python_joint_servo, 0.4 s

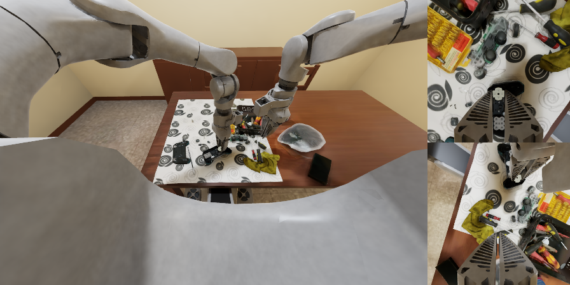R joints 36 -58 -131 -127 23 -39 62, 167 -211 124, 0 0 -100, 94 34 0, 4. L joints -13 10 115 -83 -124 66 21, 173 -9 24, -1 1 -100, -87 -50 0, 28. Base. Head 0 51. Camera -238 25 560, 64 1 -77, 0 -100 -1
right.servo_j([0.620, -1.006, -2.284, -2.213, 0.394, -0.689, 1.085])
right.gripper.move(0.004)
left.servo_j([-0.219, 0.174, 2.015, -1.451, -2.157, 1.146, 0.368])
left.gripper.move(0.028)
base.move(0.000, 0.000, 0.000)
head.move(0.000, 0.885)

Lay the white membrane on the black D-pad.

right.gripper.move(0.005)
left.servo_j([-0.245, 0.158, 2.041, -1.454, -2.161, 1.123, 0.345])
left.gripper.move(0.022)
